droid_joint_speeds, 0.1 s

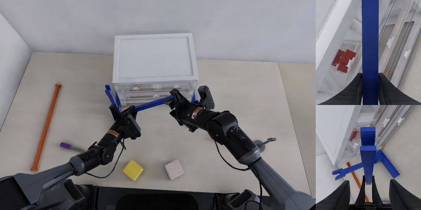R joints 29 76 -68 15 38 74, 293 -36 304, 50 56 -66, -48 -45 -75, 44. L joints -47 78 -26 -41 -32 82, 313 107 204, 87 -34 -35, -48 -46 -75, 16. Camera 10 -6 937, 41 2 -91, 5 -100 0

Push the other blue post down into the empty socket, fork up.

[0.07, 0.25, 0.00, 0.00, -0.28, -0.01, 0.55, 0.00, 0.00, 0.00, 0.00, 0.00, -0.01, 1.00]
